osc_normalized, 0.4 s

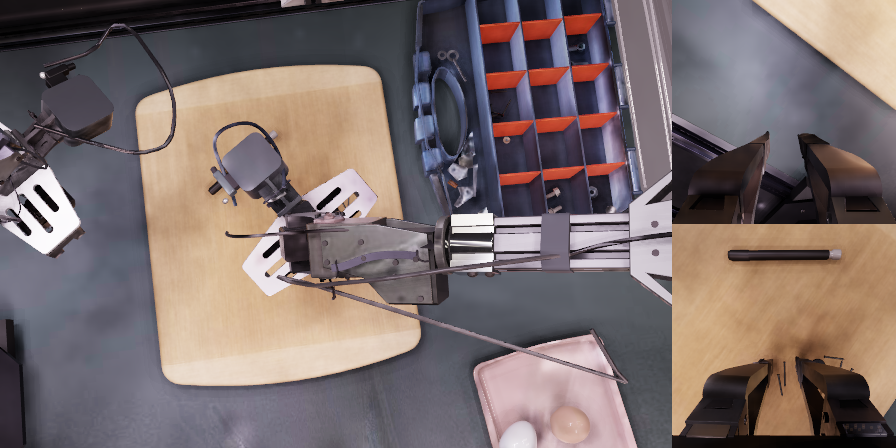R 149 45 31, 26 14 -95, 57 -82 3, 20. L 194 293 123, 0 0 -100, -82 -57 0, 21. Camera 14 24 888, 15 -2 -99, -14 -99 0

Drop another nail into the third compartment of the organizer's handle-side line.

[0.002, 0.002, -0.011, 0.000, 0.000, 0.000, 0.24, 0.000, 0.000, 0.000, 0.000, 0.000, 0.000, 0.19]
